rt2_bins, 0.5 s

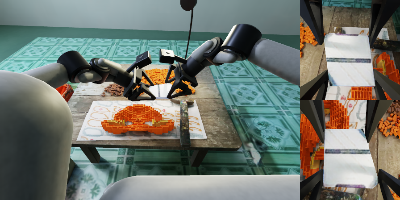R 459 -5 117, 0 59 -81, 100 2 2, 75. L 449 56 111, 2 -81 -58, -100 -4 2, 61. Base. Camera 66 58 459, 70 1 -71, 0 -100 -1

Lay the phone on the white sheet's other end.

0 125 129 130 130 129 128 0 128 127 129 127 128 128 142 128 128 128
